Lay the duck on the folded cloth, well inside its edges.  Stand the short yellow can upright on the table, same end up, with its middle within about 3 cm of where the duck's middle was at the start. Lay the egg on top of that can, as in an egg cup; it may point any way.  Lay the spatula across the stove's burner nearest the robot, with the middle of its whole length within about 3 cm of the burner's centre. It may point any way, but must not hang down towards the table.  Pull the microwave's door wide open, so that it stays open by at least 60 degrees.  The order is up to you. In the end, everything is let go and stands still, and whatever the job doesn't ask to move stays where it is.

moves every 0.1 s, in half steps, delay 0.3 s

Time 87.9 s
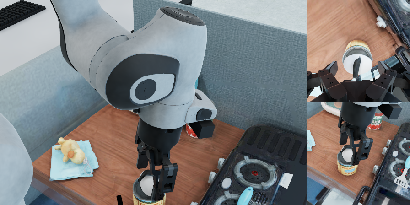C537 R499636367485599493536499407078e454482326

R500466500
R500430500
R500408500
R496422524502496498500
R494452555504492498500
R488486593508480495500
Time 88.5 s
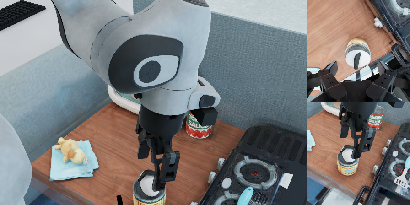C537 R500627367485599493536499407078e447482320

R490494611510470493500
R492494617511466491500
R490494611512466493500
R492494611511464491500
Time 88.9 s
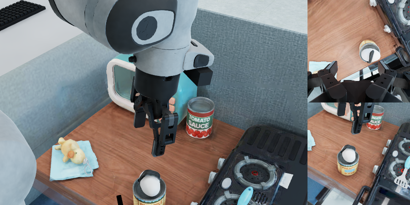C537 R498617380489599495546501411078e441482315

R492494611511462489500
R492496611509464489500
R495496607507468489500
R496496588503476492500
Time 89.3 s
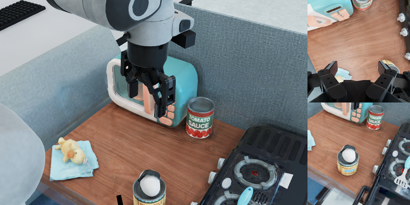C537 R496615403497600502568503427078e447482324

R495496575504482494500
R497498546502488496500
R500500532502492498500
R501502512
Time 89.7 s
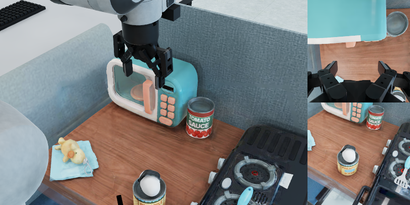C537 R495614424504600507583501444078e452483334

R500502506
hold
hold
R501516508500500500469
